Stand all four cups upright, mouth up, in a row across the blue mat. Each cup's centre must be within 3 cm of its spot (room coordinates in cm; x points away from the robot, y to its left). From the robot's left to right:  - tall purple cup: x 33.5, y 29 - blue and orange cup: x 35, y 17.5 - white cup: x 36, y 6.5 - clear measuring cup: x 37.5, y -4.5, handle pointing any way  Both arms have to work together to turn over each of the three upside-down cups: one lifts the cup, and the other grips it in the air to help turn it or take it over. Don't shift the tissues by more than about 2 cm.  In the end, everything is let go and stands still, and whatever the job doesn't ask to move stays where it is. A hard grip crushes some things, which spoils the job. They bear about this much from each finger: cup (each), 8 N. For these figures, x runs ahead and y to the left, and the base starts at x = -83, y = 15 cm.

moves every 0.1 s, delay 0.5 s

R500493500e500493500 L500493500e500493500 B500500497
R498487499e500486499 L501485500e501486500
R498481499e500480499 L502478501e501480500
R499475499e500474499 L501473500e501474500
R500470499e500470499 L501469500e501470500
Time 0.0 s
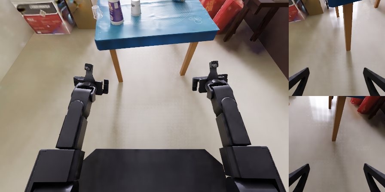C560 R575627347508553584599484501099e582605229 L440628345492552585599516499099e432605227

R499466499e500466499 L501465500e501466500
R499463499e499462499 L501462501e501462500
R499460500e499458499 L501457502e501458500
R499459500e499454499 L501455502e501454500
R499459500e499450499 L502456501e502451499
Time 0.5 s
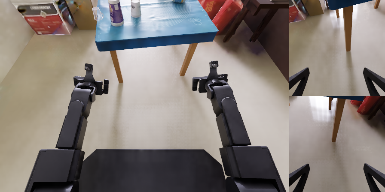C560 R575629351509553584599484500099e581607233 L439630349493553585599516498099e430607232

R499458501e497447499 L503456502e504447499
R499459501e496443499 L503456502e505443499
R499458502e495440499 L502455502e506440499
R499457502e494436499 L502454503e507436499
R498463503e492439498 L502461503e508439499
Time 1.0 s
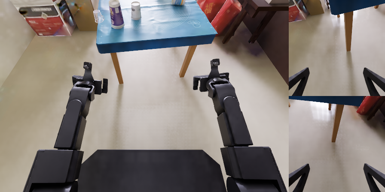C560 R569627350508554584599484501099e576608233 L433629348492554584599516499099e425609231

R498471502e491443497 L503468504e509443498
R498470501e490439497 L503467503e510439498
R498473500e490442497 L502470502e510442498
R498469501e490438497 L502466502e510438498
R498473501e490441497 L502469502e510441498
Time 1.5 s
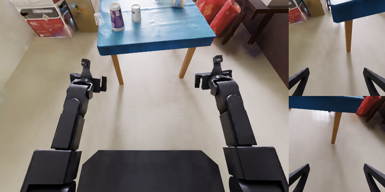C560 R577619350508554584599483501099e586604233 L440621347492554584599516499099e431604230

R498468501e490437497 L502465503e510437498
R498471501e490440497 L502468502e510440498
R498474501e490443497 L502470503e510443498
R498470501e490439497 L502467502e510439498
R499474500e490442497 L502470502e510442498
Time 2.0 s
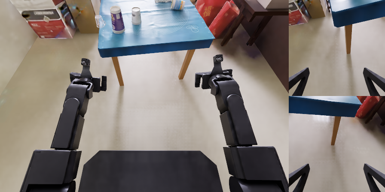C560 R571619349508554584599483501099e579605232 L434622347492554584599516499099e425605230

R498469501e490438497 L502466502e510438498
R499473500e490441497 L502470502e510441498
R498468501e490437497 L502465502e510437498
R498472501e490440497 L502468502e510440498
R498474501e490443497 L502470503e510443498
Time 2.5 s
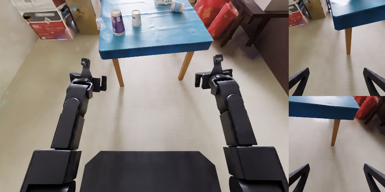C560 R576618350508553584599483501099e584604234 L440620348492554584599516498099e430604231

R498471501e490439497 L502467502e510439498
R498473500e490442497 L502470502e510442498
R498469501e490438497 L502466502e510438498
R498473501e490441497 L502470502e510441498
R498469501e490437497 L502465502e510437498
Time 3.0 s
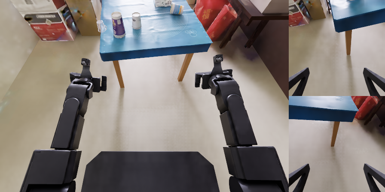C560 R574621350507553585599483502099e584607233 L438623345491554584599516500099e430607228

R498472501e490440497 L502468502e510440498
R498474501e490443497 L502471503e510443498
R498471501e490439497 L502467502e510439498
R499473500e490442497 L502471502e510442498
R498476501e490445497 L502474502e510445498
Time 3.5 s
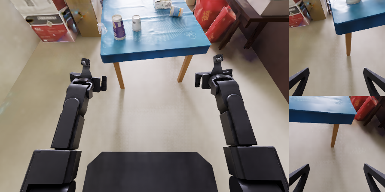C560 R574621351508554584599483501099e583606234 L438623349492554584599516498099e428607232

R499480500e490448497 L502477502e510448498
R500483500e491451497 L502479501e510451498
R499484499e491454497 L501482501e509454498
R498485499e491457497 L500484500e508457498
R498485499e491460497 L502484500e508460498
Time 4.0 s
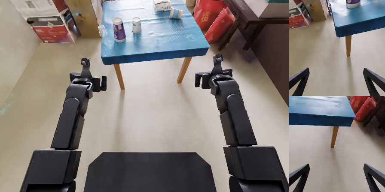C560 R573620348508553585599483501099e582606232 L437622346493553585599516498099e427606230

R499485499e493462497 L502484500e508462498
R501484499e494465497 L501484499e507465498
R502483499e495468498 L500484500e505468498
R501484499e496470498 L500483500e504470499
R500485499e497473498 L499484500e503473499
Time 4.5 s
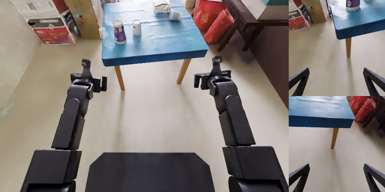C560 R574620347508553585599484500099e582603230 L439621346493552585599517497099e428603229

R500486498e498476498 L499483500e502476499
R500485498e498479498 L499484499e502478499
R500485499e499481499 L499484500e501481499
R501487500e499484499 L499486500e501484499
R500490500e499487499 L499489500e501487499
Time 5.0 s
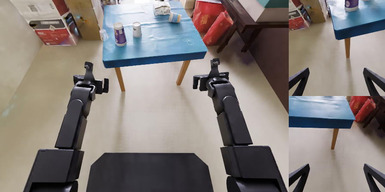C559 R578624353507552585599484502099e586605235 L444626349493552585599516498099e435605231

R500492500e500490499 L499492500e501490499
R500495500 L499495500
R499497500 L499497500
L500498500
L500498501
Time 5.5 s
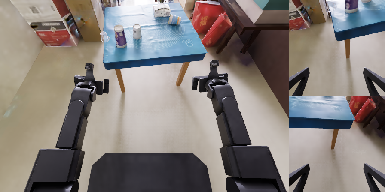C560 R573624352508553584599484500099e580604234 L439625350494553585599516497099e429604233

L500498501
L500497500
L500498500
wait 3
R495492497499498501500 L504493497498501499500
R491486494497497503500 L508487494497503497500
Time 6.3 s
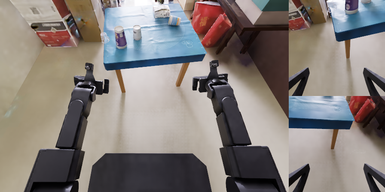C560 R574627352507553584599484502099e583606234 L440628349492553585599516499099e432606231

R482468487496494506500 L517467489496506494500
R477454483494492508500 L522453484493508493500
R478443483496492507500 L522440485495508493500
R481440486498493506500 L518438488497507494500
R490450494501496504500 L509448497501504497500
R497459502504499502500 L503457503504502500500
R501475505503500501500 L500477502
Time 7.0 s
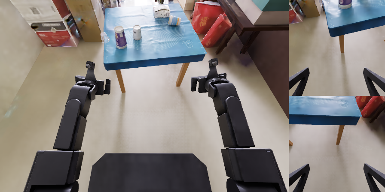C560 R567621345496564577599493511099e583606233 L447623343503564577599507490099e432606231

R501485505 L498487502
R502492504 L498492502
R502492504 L497493502
R502492504 L498493502
R502492504 L498493502
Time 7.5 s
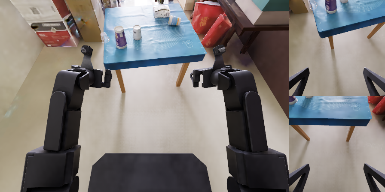C560 R561605340487567573598500518099e583606234 L453606339512568572599500483099e432606233

R502493504 L498493502
R502495502 L499495502
R501498501 L500498501
hold
hold
B505501500
